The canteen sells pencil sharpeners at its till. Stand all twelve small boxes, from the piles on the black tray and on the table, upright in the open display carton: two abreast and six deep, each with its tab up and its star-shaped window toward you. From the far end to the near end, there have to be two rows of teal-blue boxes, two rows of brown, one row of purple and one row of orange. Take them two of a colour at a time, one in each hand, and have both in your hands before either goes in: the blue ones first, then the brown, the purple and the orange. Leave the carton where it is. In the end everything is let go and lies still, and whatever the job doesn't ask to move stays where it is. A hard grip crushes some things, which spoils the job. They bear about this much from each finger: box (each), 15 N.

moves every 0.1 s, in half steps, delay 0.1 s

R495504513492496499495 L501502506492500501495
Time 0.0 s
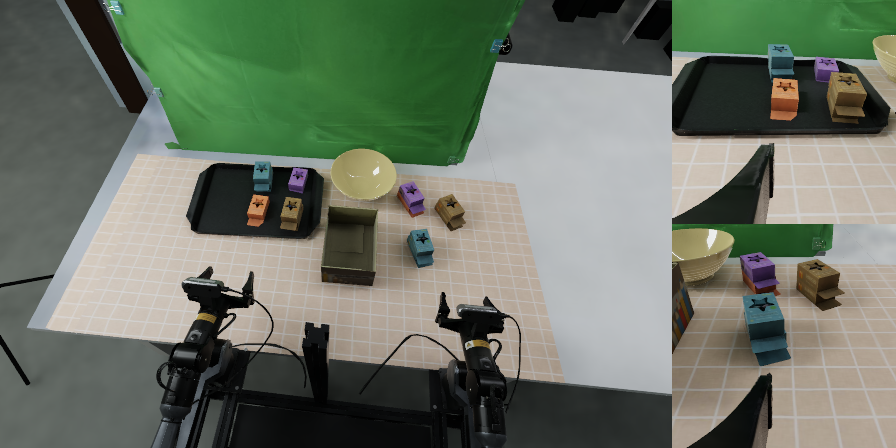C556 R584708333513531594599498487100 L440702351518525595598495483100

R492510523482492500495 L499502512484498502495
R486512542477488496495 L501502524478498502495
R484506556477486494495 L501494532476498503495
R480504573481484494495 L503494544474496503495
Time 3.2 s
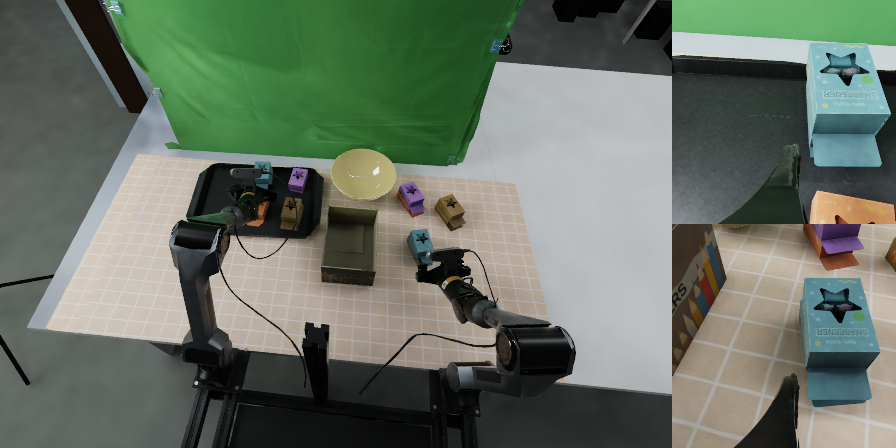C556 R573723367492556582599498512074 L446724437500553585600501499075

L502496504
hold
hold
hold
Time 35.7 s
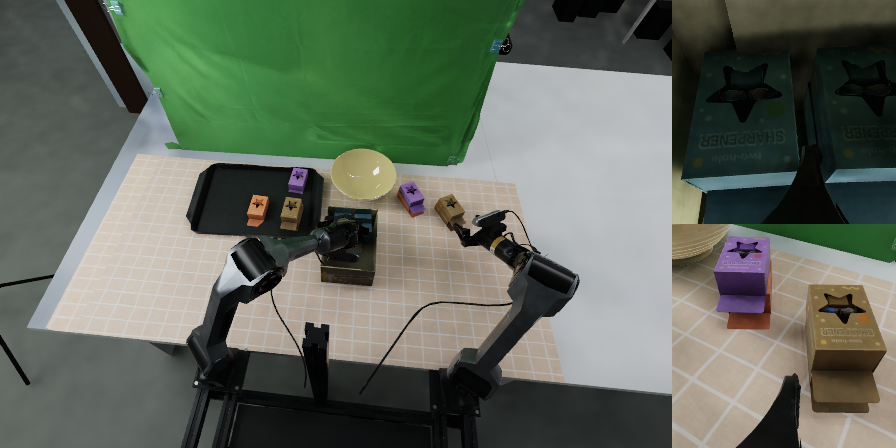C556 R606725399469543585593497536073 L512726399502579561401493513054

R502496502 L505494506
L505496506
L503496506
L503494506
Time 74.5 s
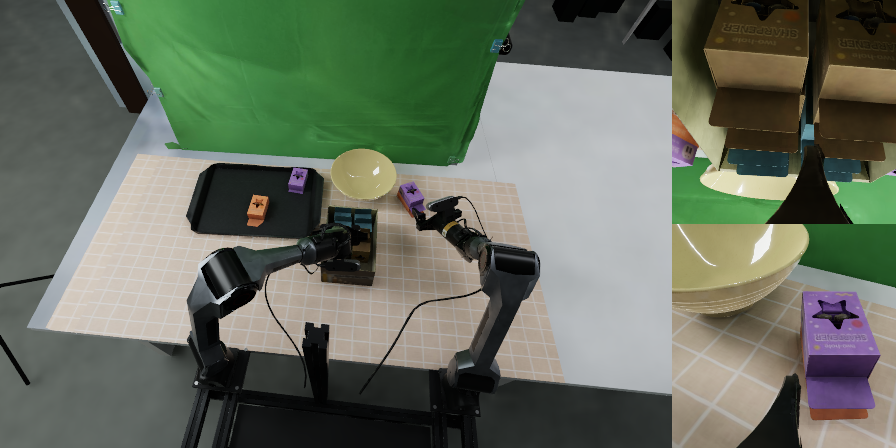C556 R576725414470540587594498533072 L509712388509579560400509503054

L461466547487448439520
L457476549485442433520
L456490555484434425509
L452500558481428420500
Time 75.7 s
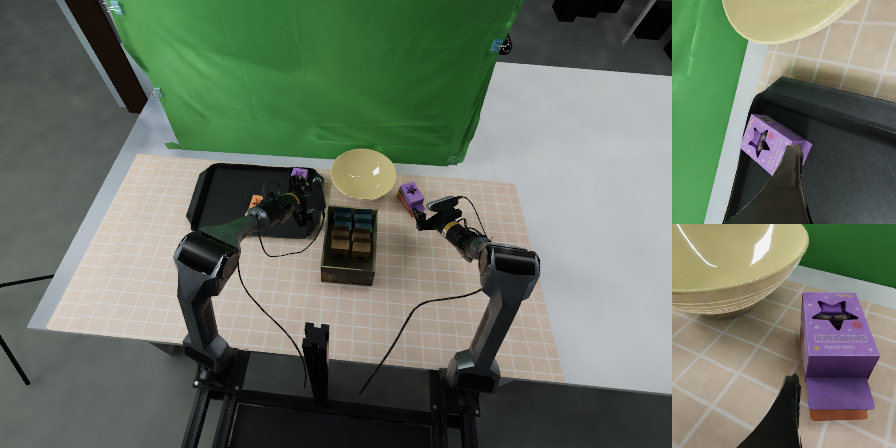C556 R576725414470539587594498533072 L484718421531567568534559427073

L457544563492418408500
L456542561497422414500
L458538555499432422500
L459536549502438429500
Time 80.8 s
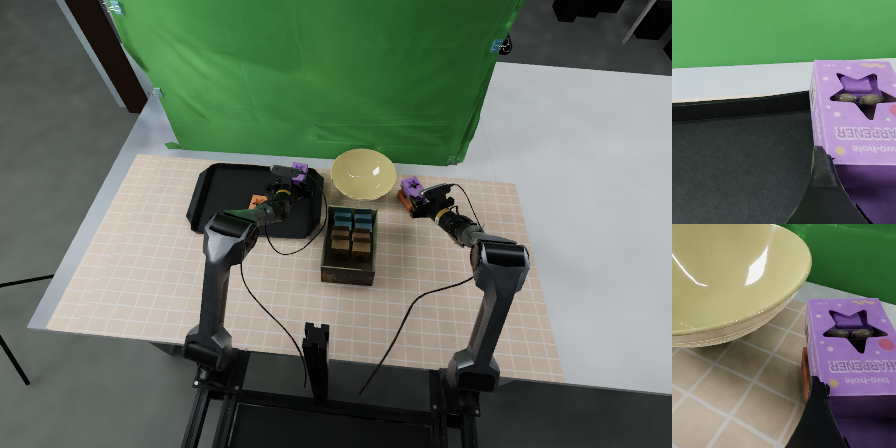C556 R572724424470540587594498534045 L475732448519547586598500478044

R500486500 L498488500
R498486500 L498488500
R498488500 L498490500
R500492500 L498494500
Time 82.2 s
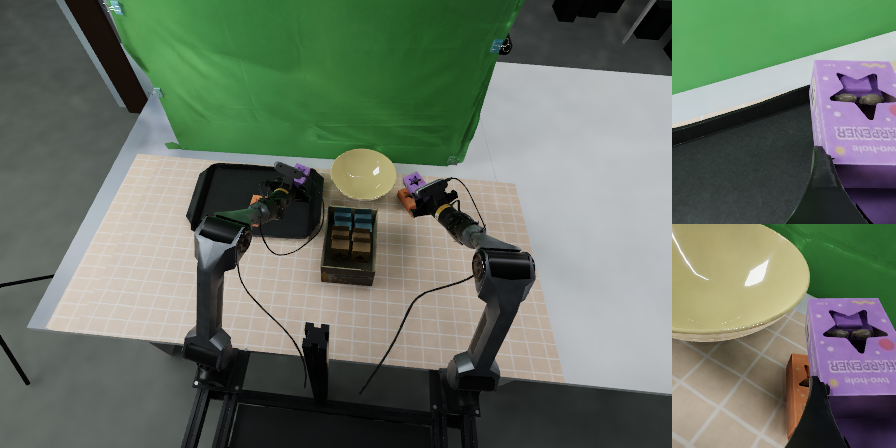C556 R571713420480544588588469536045 L476725439524555580588524458044

R465466437495476416500 L505474413497566579500
R456468432492470412500 L504472407499570583500
R446468425490462409500 L503470399502576588500
R439472420488454405500 L506470393504582592500
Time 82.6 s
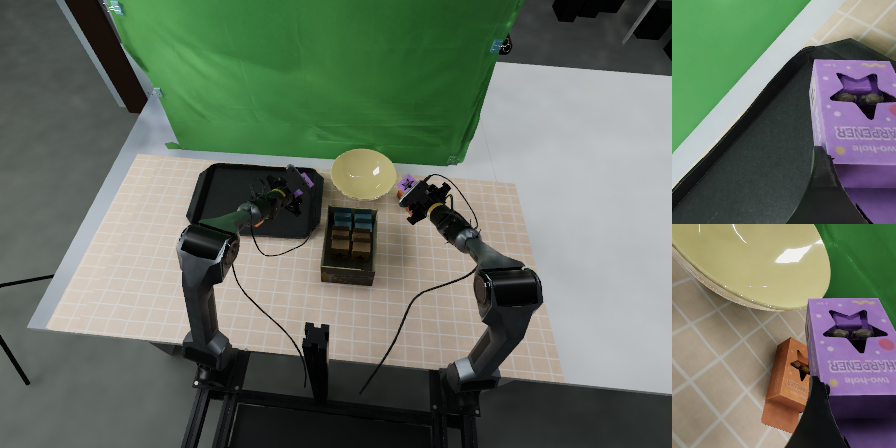C556 R564704410488552585557434549045 L475718425526566571548555431044

R433476417485446403500 L506468391506588594500
R428478413483438401500 L502468389506588596500
R424478412482432405500 L500468389508590596500
R422476412482428409500 L496468390510590595500
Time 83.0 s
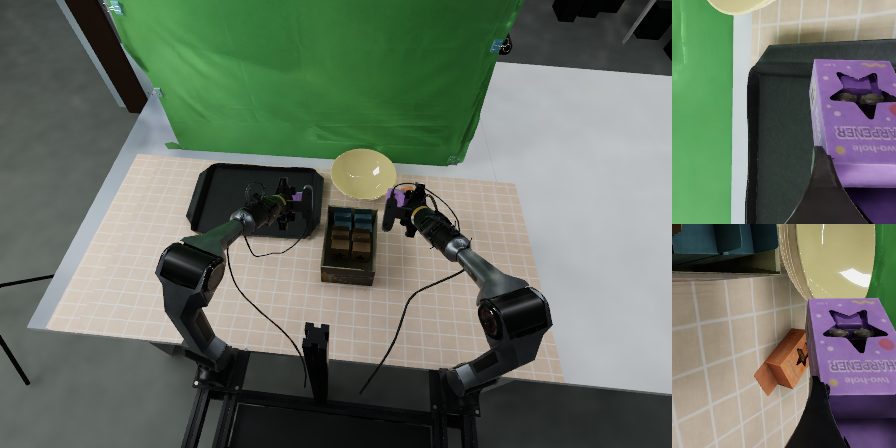C556 R552698396491564577495423563045 L476710407522575562478566428044

R422484412480424414500 L492470394510588591500
R422490412477422418500 L491470398512584589500
R426500414477420422500 L490472407513580583500
R430506415476420424500 L488472413513576579500
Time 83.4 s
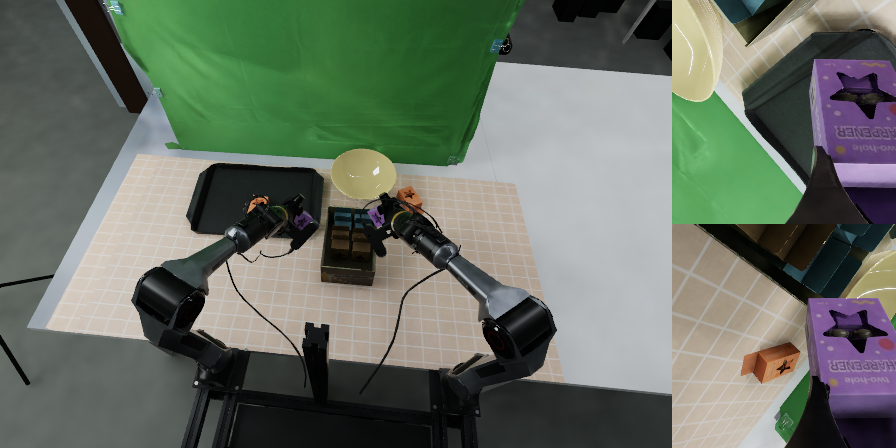C556 R538694383492575565435446554045 L476702391515579559421546459044

R439512420476424432500 L488476423512570573500
R444518426475428436500 L486476429511564567500
R455528437476436444500 L487482441510554557500
R462532444478444450500 L489486451509546549500
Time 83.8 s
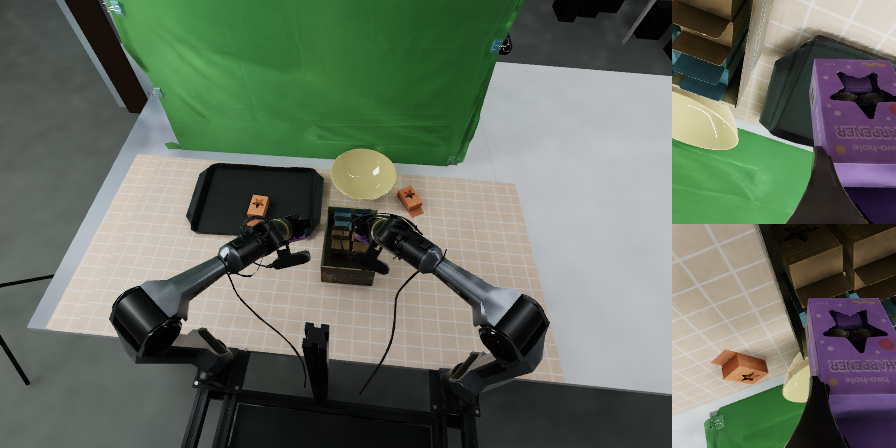C556 R528693371494584553405479523045 L475697378510579561401515496044

R478526464484466468500 L491496471505528532500
R490520481490484483500 L491502487502514520500
R497516490493494493500 L494506497501504510500
R499516494493498495500 L496506498501502508500
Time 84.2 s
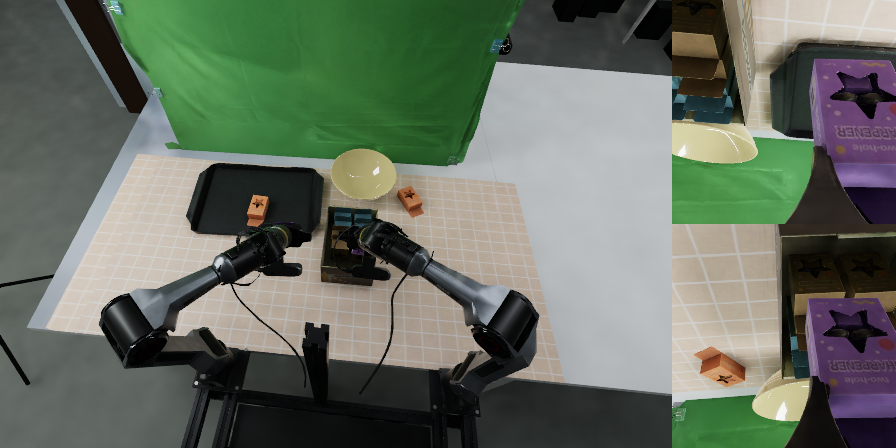C556 R524694367497587549401491510045 L474695375508578562400504508044

R502516496493498495500 L496506498501502506500
R502514496494500497500 L496506498499500506500
R500512498 L496504500
R502508498 L498504500
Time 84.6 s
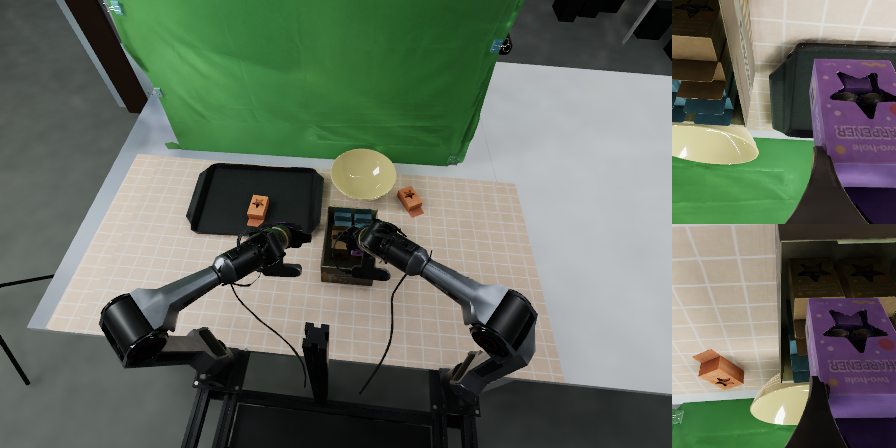C556 R524695367497588547401492509045 L474695375507578562400503508044

hold
hold
hold
hold
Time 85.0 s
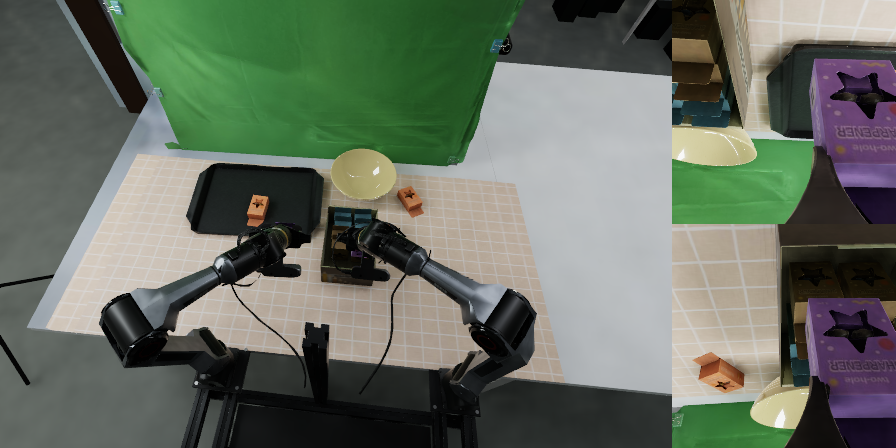C556 R524695367497588547401492509045 L474696375507578562400502508044

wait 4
R502498500
R502494500502500500500
R502498500
R500502500
R500520502500500498500
R500538502498500496500
R498564504495500494500
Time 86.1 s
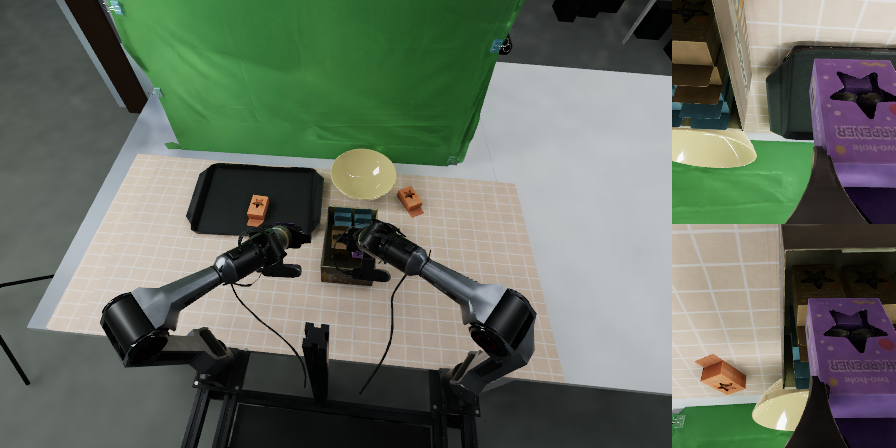C556 R525698366499589545401494509045 L474696375507579561400502508044

R495582509493500493500
R495588513493502493500
R496588515493502493500
R498578516
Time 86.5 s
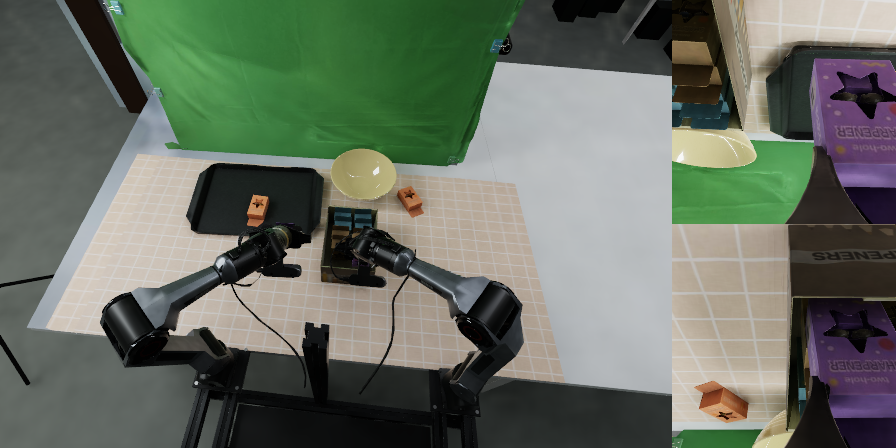C556 R524712367504592540400500510045 L474696375507579561400502508044

R498570516500500496500
R498552518
R498540522
R500524522506498499500
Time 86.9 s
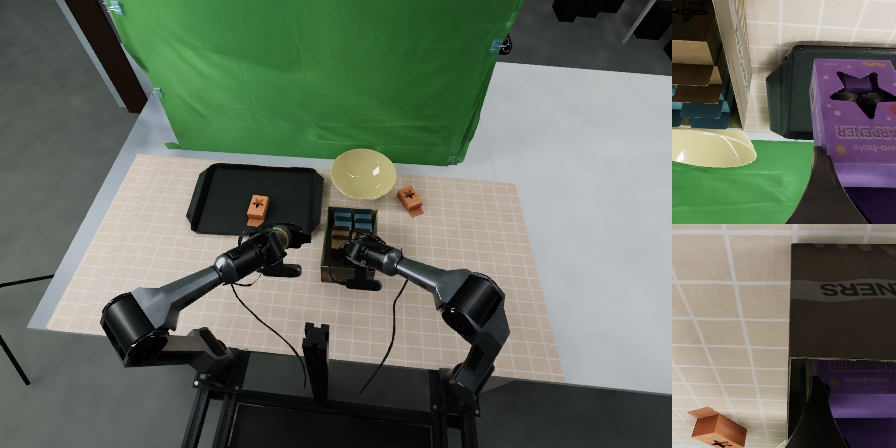C556 R524722370506592538401502510045 L474696375507579562400502508044

R502514520508498499500
R502508516508500499500
R502504514
R501508510
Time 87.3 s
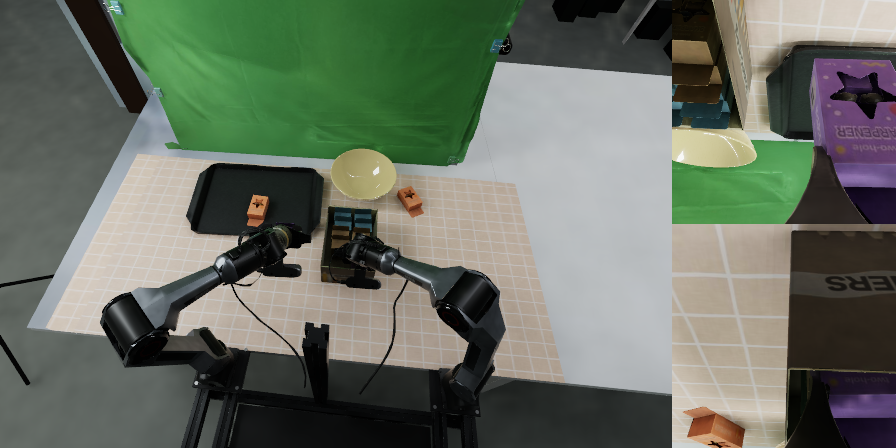C556 R524723371507591540401503510045 L474696375507579562400502508044

R499512508
R499510508
R499508506
R498500504502498502514
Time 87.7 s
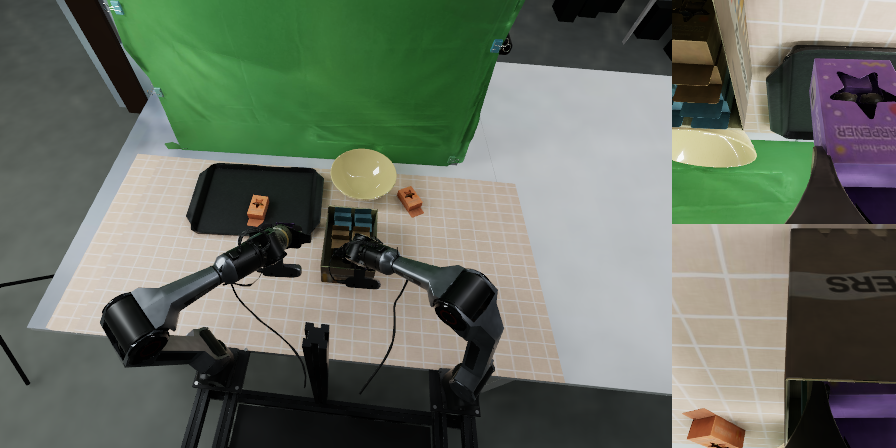C556 R524725372507591541401503510048 L474696375507579562400502508044

R496496504502498502509
R496496504
R496498504
R496484504506498501500
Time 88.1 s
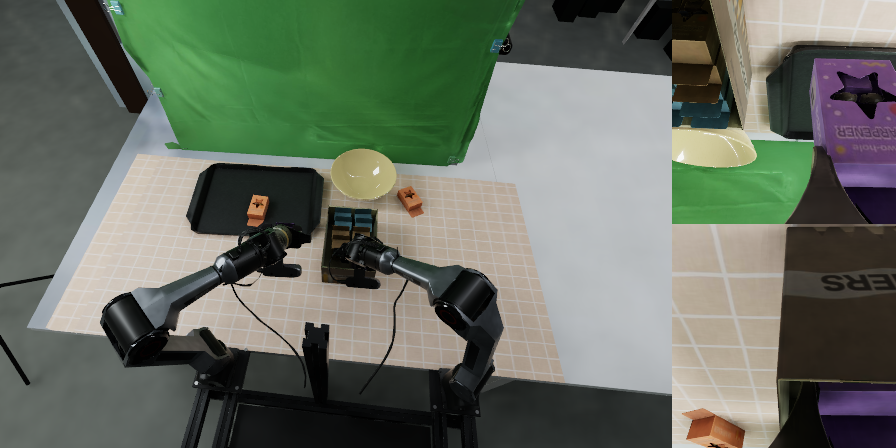C556 R524725372506591541401502510054 L474696375507579562400502508044

R496470504508498501500
R497446506515500504500
R497426510523500510500
R508422519526510519500 L526496497499502494500
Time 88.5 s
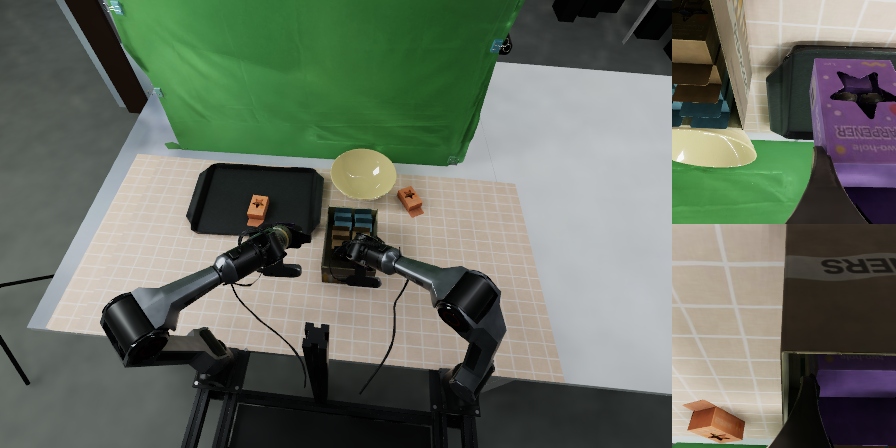C556 R524719373505589546401500510054 L474696375507579562400502508044

R519428526527520527500 L553492492497504490500
R534446535526532539500 L581492489494506487500
R545456545526540550500 L595492484490506483500
R554470556523550560519 L601498481488504483500
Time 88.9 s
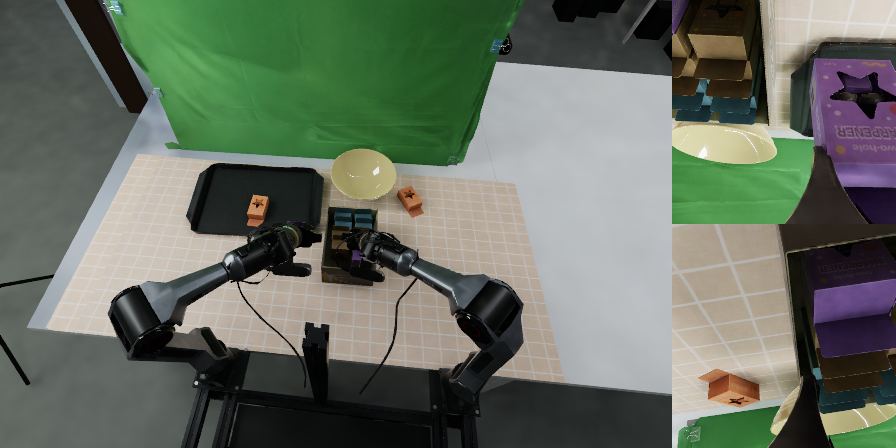C556 R530710378498582557405480525054 L485694374513579560401507513044

R559480562522556568519 L603502481488504485500
R564494565518562576509 L593512482489502489500
R565504565515564585500 L583520485487502495500
R568516567510568593500 L561536489488500503500
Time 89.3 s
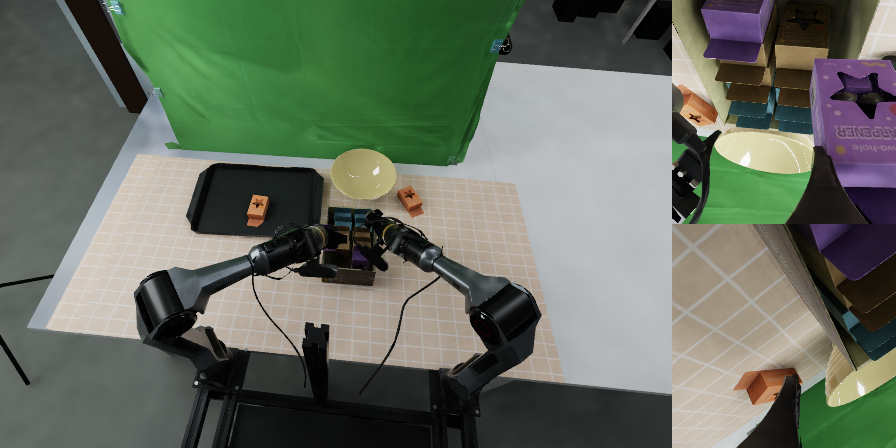C556 R542710388491574567435445552072 L501695372519581555402513515044

R568522567507568600500 L542546493489498511500
R568534567504568606500 L524566497490496517500
R567544563500568613500 L514578500490496519500
R567546559499564619500 L509584505492496517500
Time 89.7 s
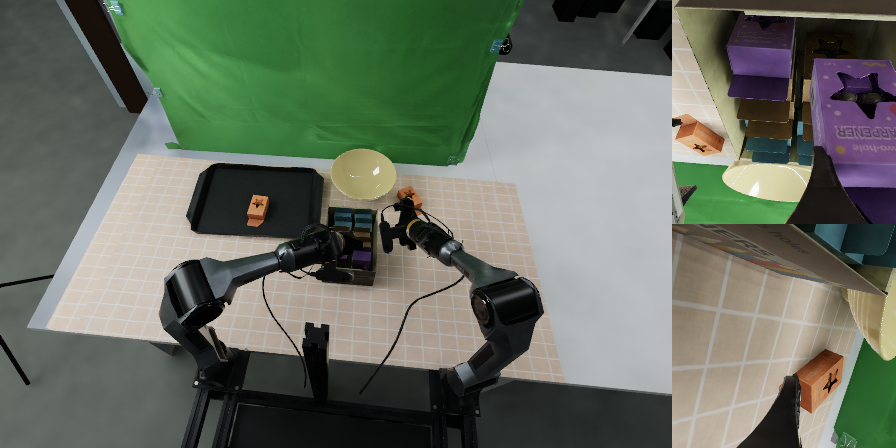C556 R556717399483564575500424565072 L507706371511586550401505514044

R564546555497560621500 L507586507494496515500
R560546548497552617500 L507576511495498509500
R557544544497548615500 L507568511496498504500
R550540537498540607500 L507552513
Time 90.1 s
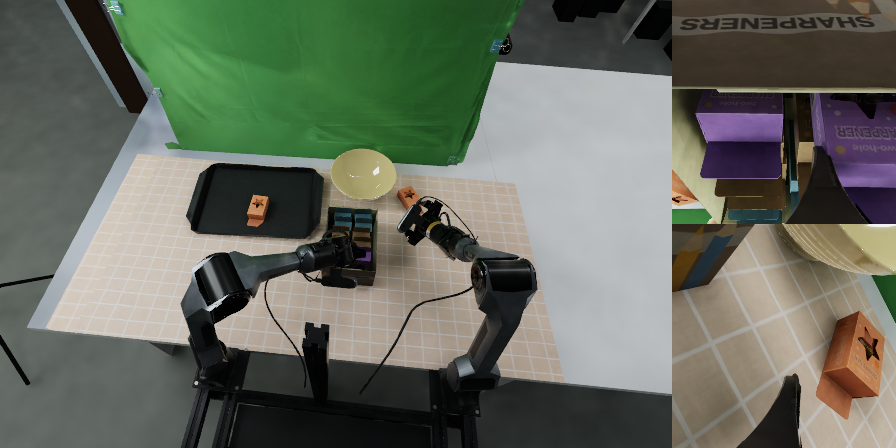C556 R568727408475552582566447554072 L508719372503589546401497511044

R546534533501536600500 L504542514
R537522528503528586500 L502528514
R531512527506522576500 L500518514502500496500
R518498520507512549500 L497510512
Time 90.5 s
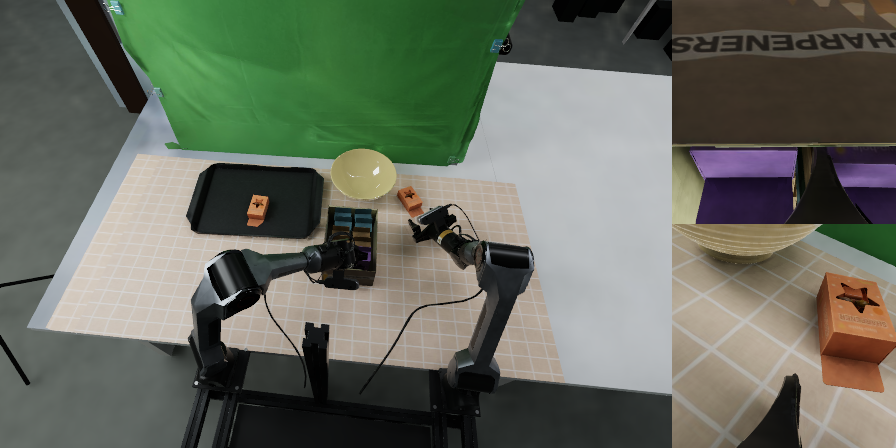C556 R576735412470540586592488538072 L509724374503589546401497511044

R506488513507506527500 L497506510504500498500
R495482509507500511500 L497512506
R493482507507498505500 L496518504
R493484507507498505500 L496516502
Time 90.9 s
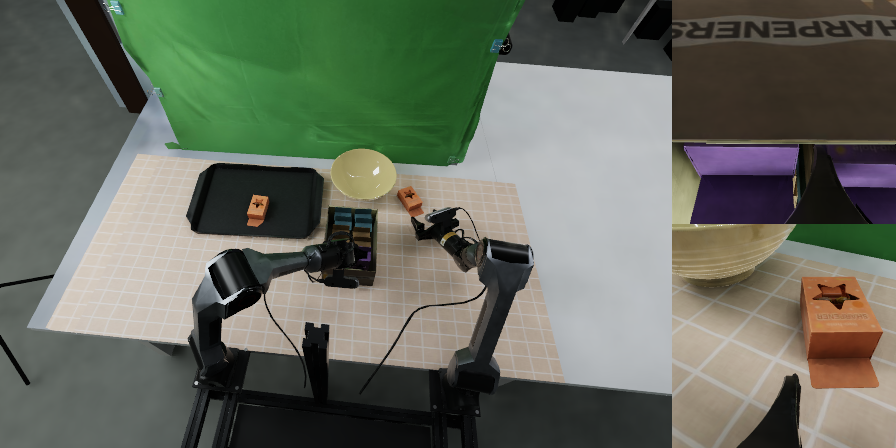C556 R577736413469537588594497534072 L509725375503588548401498511044

R492484505507498505500 L496510502
R494488503504498504500 L498504502500502498514
R496494502 L500500500498502498509
R498496500
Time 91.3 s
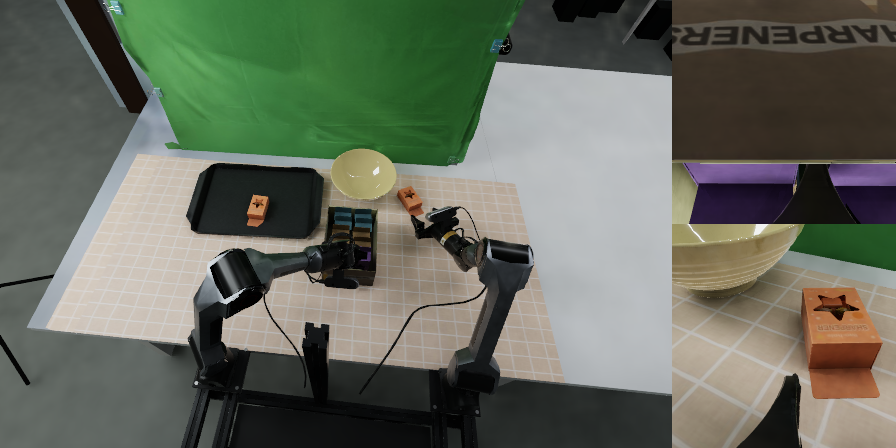C556 R577734414468534589594499534072 L509726376503588548401498511054

hold
hold
hold
hold
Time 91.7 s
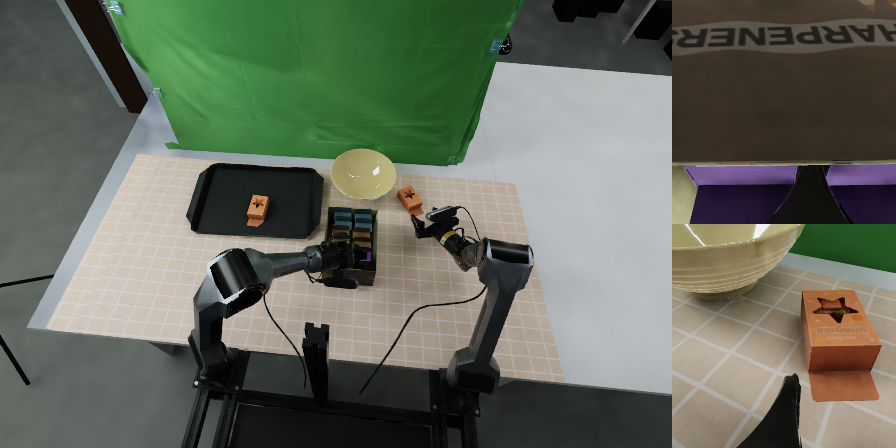C556 R577734414468534589594499534072 L509726376503588548401497512054

hold
hold
hold
hold
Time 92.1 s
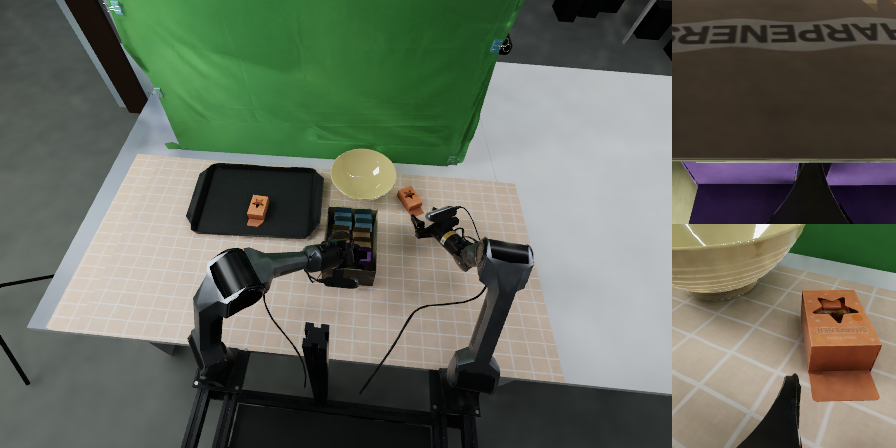C556 R577734414468534589594499535072 L509726376504588547401498512054

L500486500504500500500
L498472500
L498452500509498493500
L496434502513498489500
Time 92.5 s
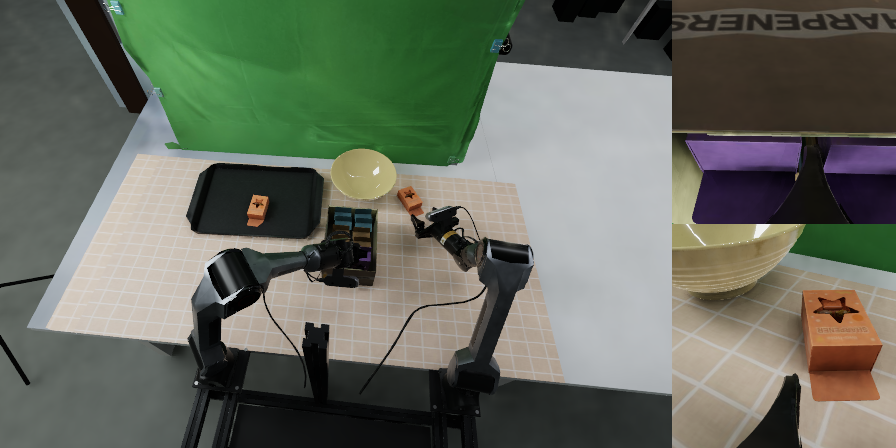C556 R577734414468534588594499535072 L510722376507587549401501512054

L487434507510490481500
L475442513507482475500
L460458522502468466500
L451468532499458458500
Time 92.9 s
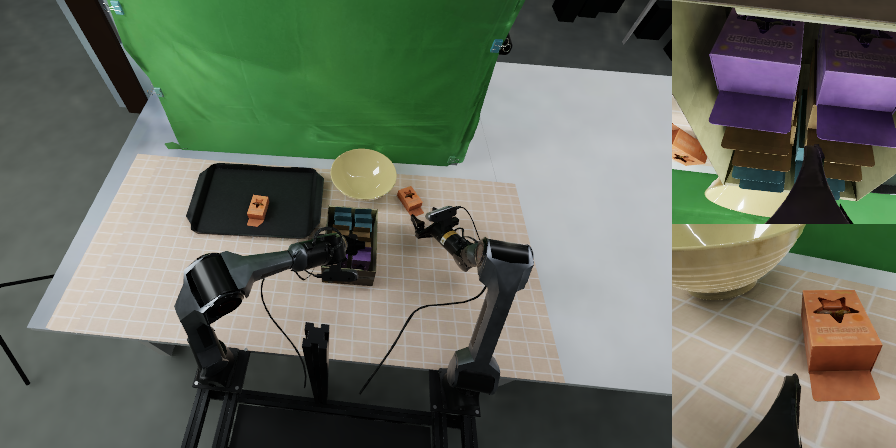C556 R577734414468534588594499535072 L507712378514583554401514503054

L442480537494446446520
L438490537489438439520
L430502540486430431509
L428510542484424425500
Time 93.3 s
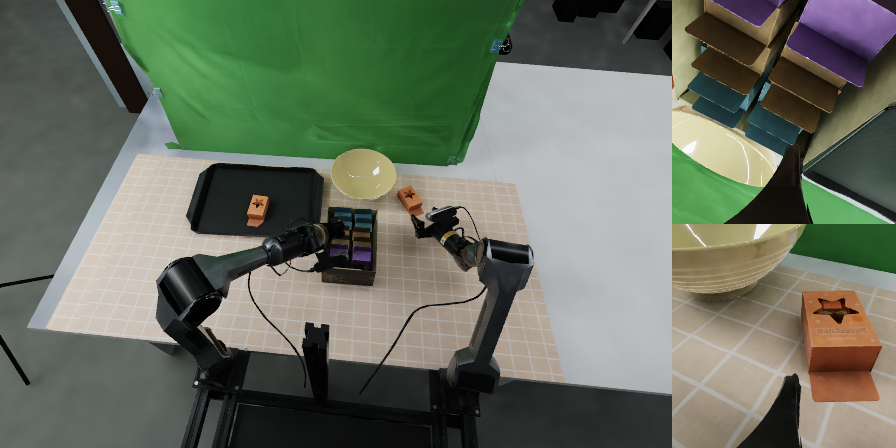C556 R577734414468534589594499535072 L494710385522579557419547466073

L422518545481418420500
L421522547481412416500
L417528547480408412500
L417532547482406409500
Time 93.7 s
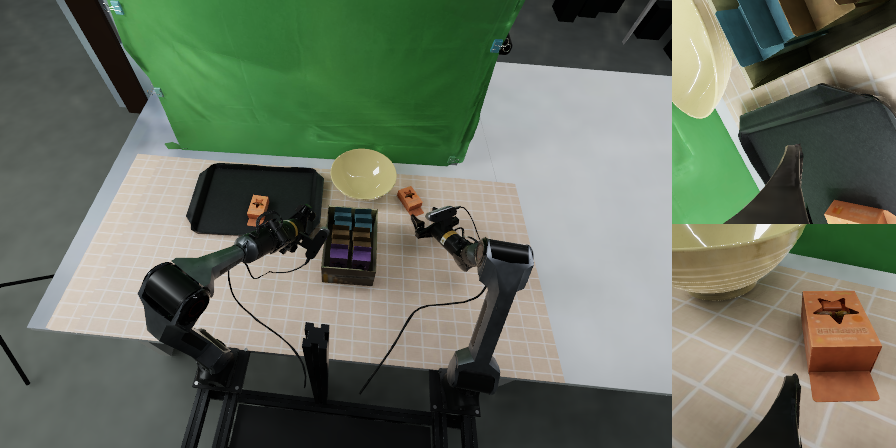C556 R577734414468534589594499535072 L478714393527574562474567431073

L414534546484406407500
L414536544486408405500
L414542542488410407500
L414544540490412409500
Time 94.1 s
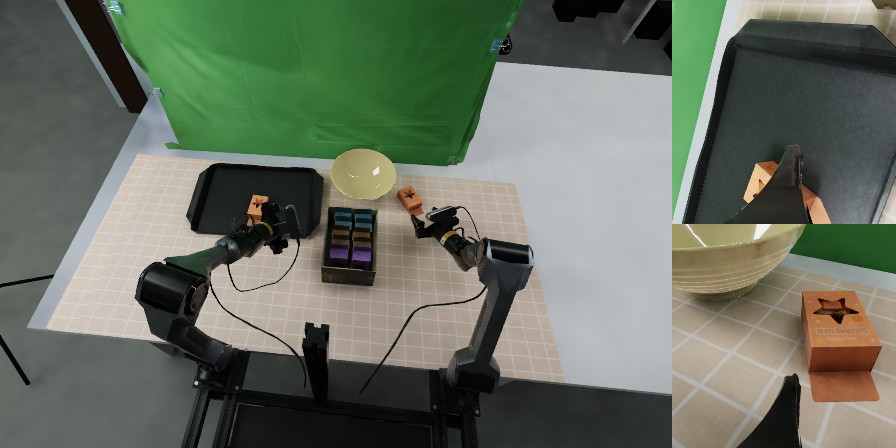C556 R577734414468534589594499535072 L463720400527565571545557431073

L416540537493418414500
L419538535495424418500
L427534530500432426500
L432534526503438431500
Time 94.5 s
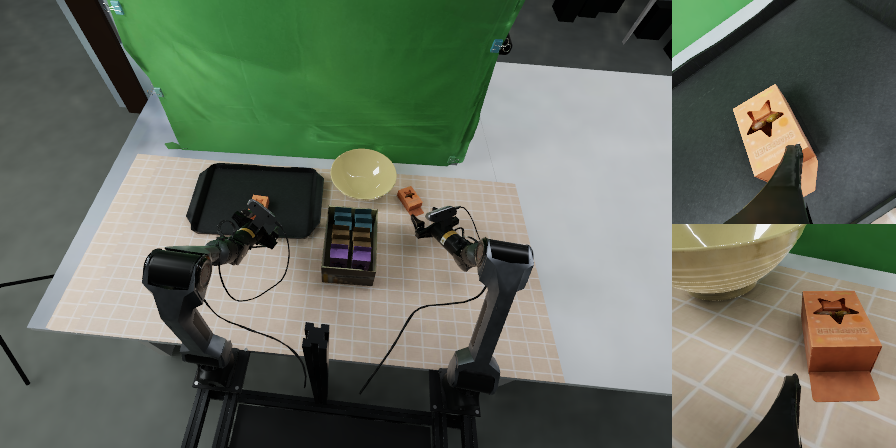C556 R577734414468534589594499535072 L451726405522557579585529456073

L442528518504448443500
L449524516505456451500
L469514509503474470500
L486508504502488484500
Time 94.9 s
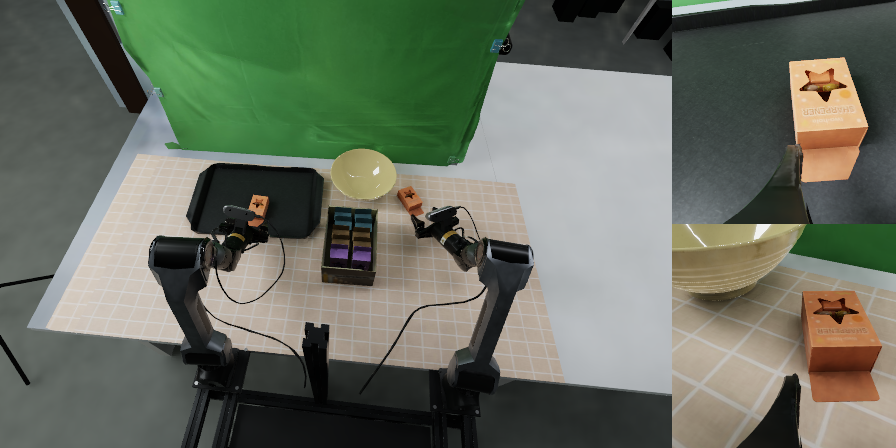C556 R577734414468534589594499535072 L442730408515550585598504481073

L496506500499496492500
L502506498
L502508498
L504508498
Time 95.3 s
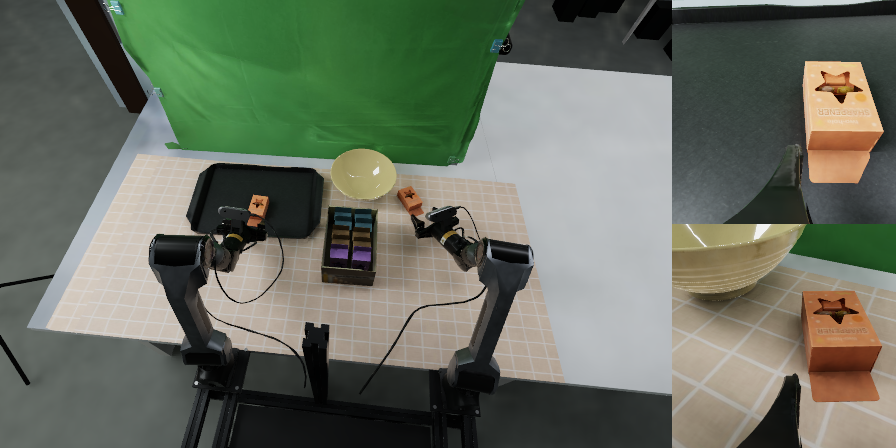C556 R577734414468534589594499535072 L442730408514549586599501483073

L504506498
L502504500
hold
hold
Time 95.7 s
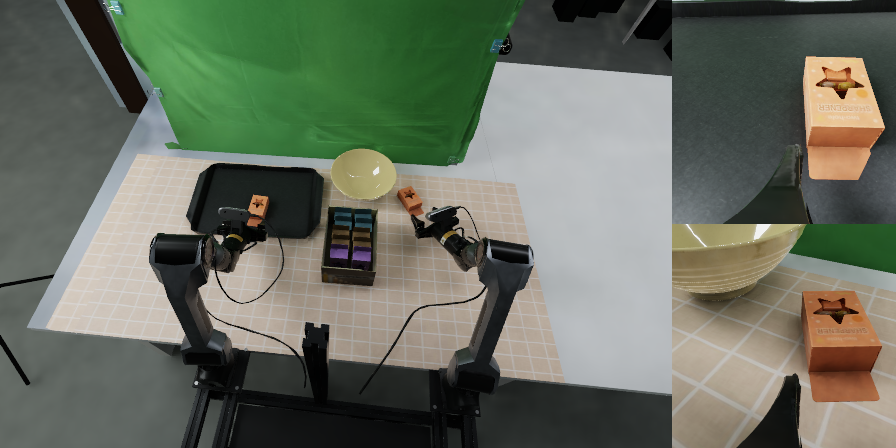C556 R577734414468534589594499535072 L442731408514550585599501483073

hold
hold
hold
R494506521500498500500 L502510514
R488512542500494500500 L503520528
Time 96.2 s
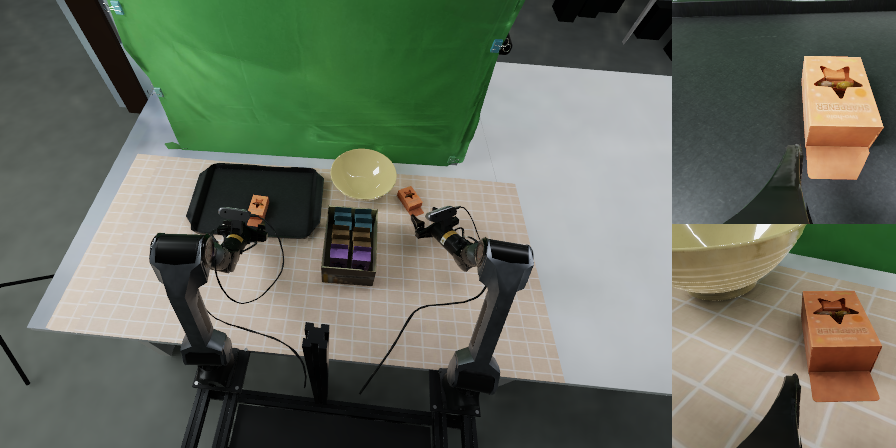C556 R577734414468533589594499535072 L442732408515550585598500483073

R484520554 L505526544
R480530553 L508524553
R479532543 L507518549
R480528536 L507514542
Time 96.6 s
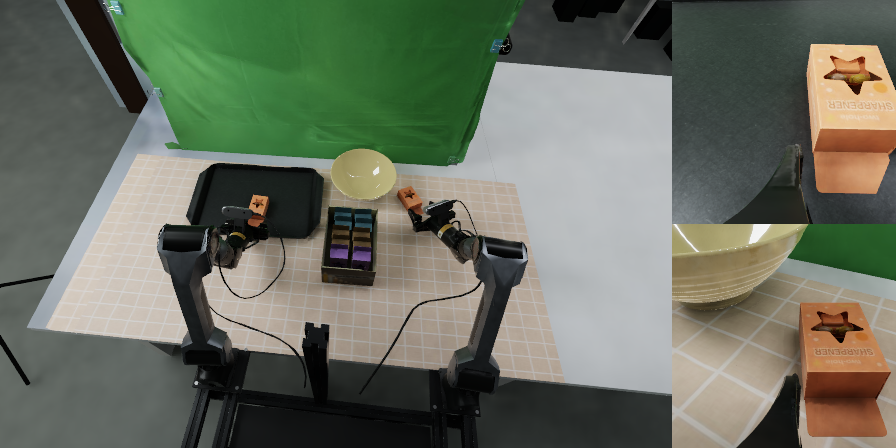C556 R574736422465533588593498537072 L442738414515552584598500482073

R487520528498502500495 L505506532504500500495
R492516523500502500495 L505502526504498502495
R498512516500502500495 L504496518504498502495
R499508510500502500495 L504494514504500502495
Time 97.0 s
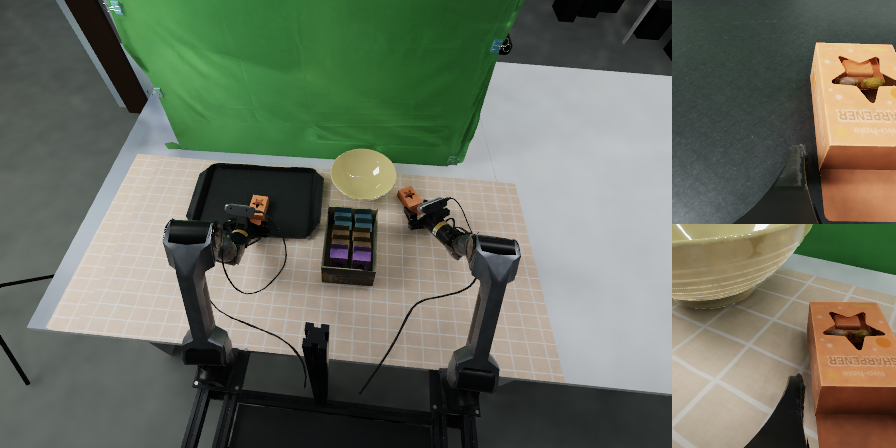C556 R573739425465533588593498538066 L443740417515551584598500483066

R499506508498502500495 L501492512504500500495
R499506508498502500495 L501492512504500500495
R501506508500502500495 L501490512504500500495
R499504506500502500495 L501490510504500502495
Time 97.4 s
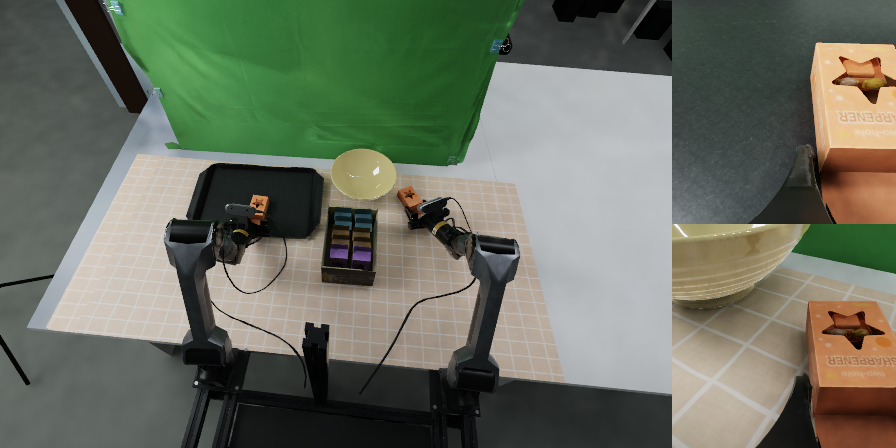C556 R573739425465533588593498538060 L443740417515551585598500483060

R500504504500502500495 L501492508502500502495
R500502504500502500495 L502496504502500500495
R500502502500500500495 L502498502502500500495
R500502500500500498495 L502498500500500500495
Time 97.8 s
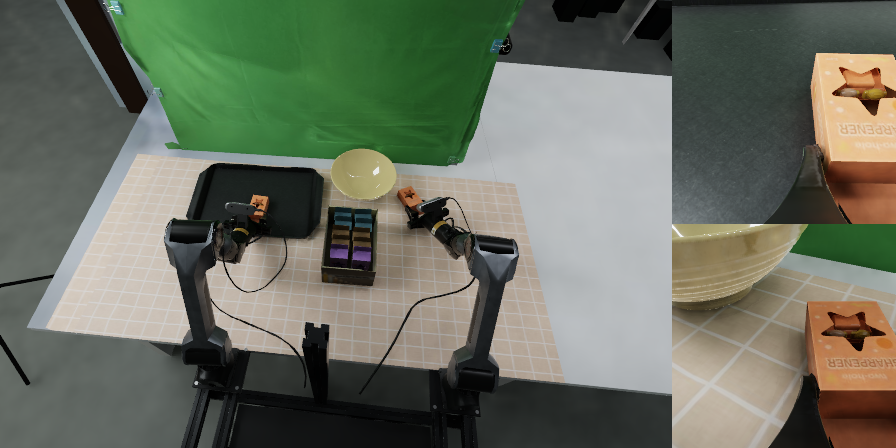C556 R573739426466533588593499537053 L443739418515550585598500482053

R500500500500500498495 L500500500500500500495
R500500500500500500495 L500500500500498500495
R500500500500500498495 L500500500500498500495
R500502500500500498495 L500500500500500500495
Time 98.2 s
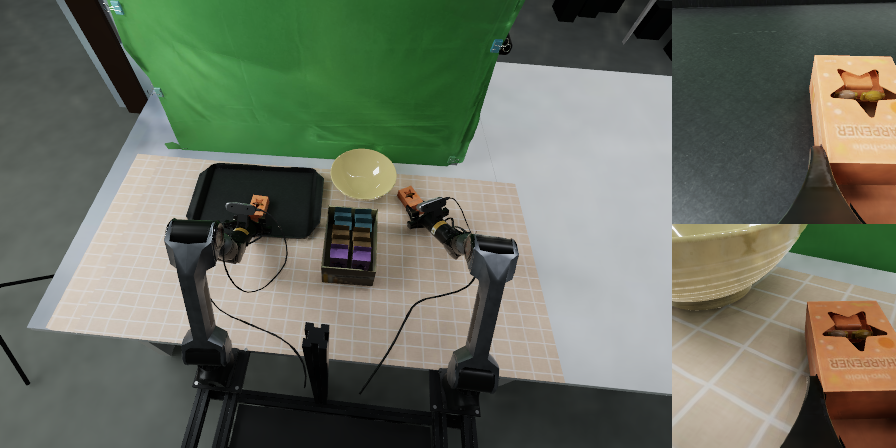C556 R573739426466533588593499537046 L443739418515550586599500483046

hold
hold
hold
hold
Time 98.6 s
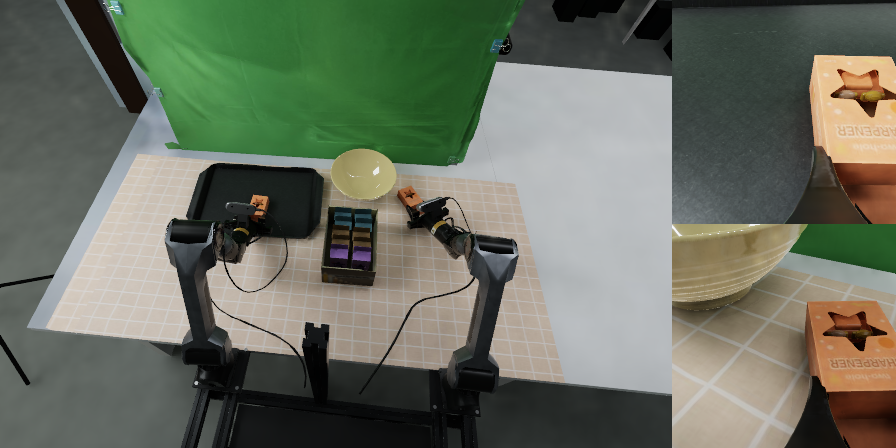C556 R572739426466533588593498537045 L443739418515550586599500483045

R500486500500500500495 L500486500500500500495
R500472498498500500507 L500472500500500500507
R500454498 L500454498
R498436496 L500442498
R496450496 L500458498
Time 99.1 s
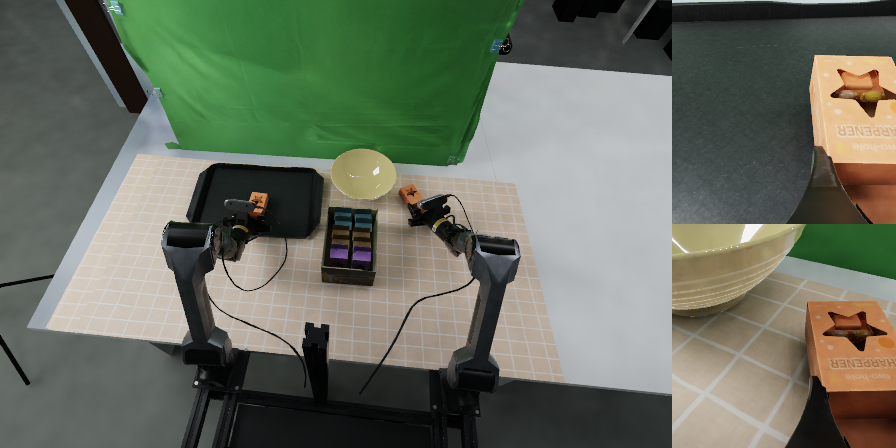C556 R573733427467534588593497536045 L443732419514549586599501483044

R495472494 L500480498
R495490494 L500494498
R495494494
R495492494 L500496498
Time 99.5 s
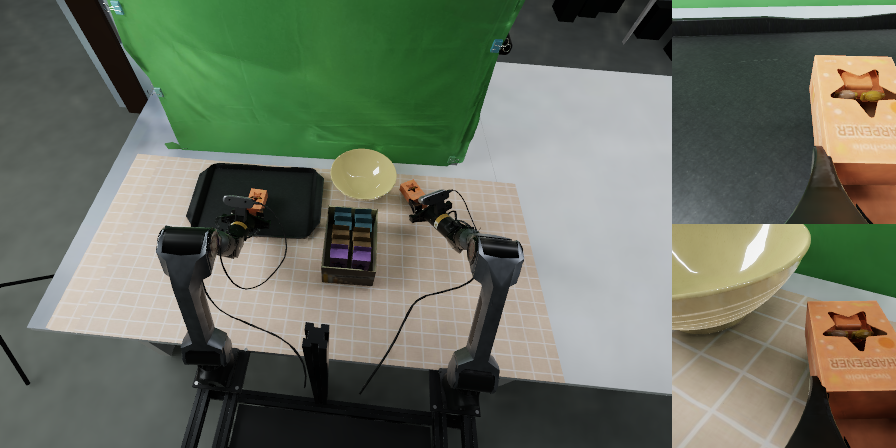C556 R573732426467534588593497536045 L443731418514549586599501483044

R495492494 L500496498
R495494494
R496496496
R498496498
